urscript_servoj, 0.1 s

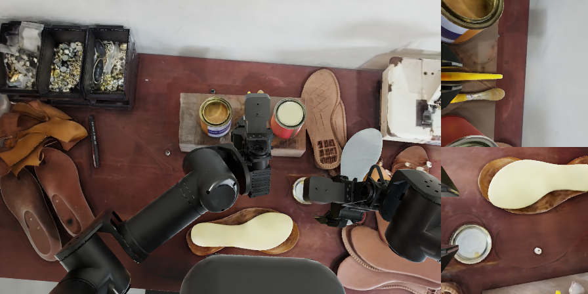R joints -30 -65 70 -127 -13 48 39, 295 -184 78, 1 34 -94, 100 -4 0, 56. L joints -18 11 -50 -93 65 32 71, 467 -10 94, 66 5 -75, 6 -100 -1, 19. Camera 153 36 1114, 24 2 -97, 7 -100 0
servoj([-0.5304, -1.1299, 1.2237, -2.2170, -0.2201, 0.8335, 0.6865]) # right
rq_move(123) # right
servoj([-0.3084, 0.1849, -0.8644, -1.6316, 1.1419, 0.5600, 1.2305]) # left
rq_move(210) # left

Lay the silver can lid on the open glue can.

rq_move(55) # right
servoj([-0.2998, 0.1954, -0.8596, -1.7014, 1.1728, 0.5863, 1.2864]) # left
rq_move(203) # left
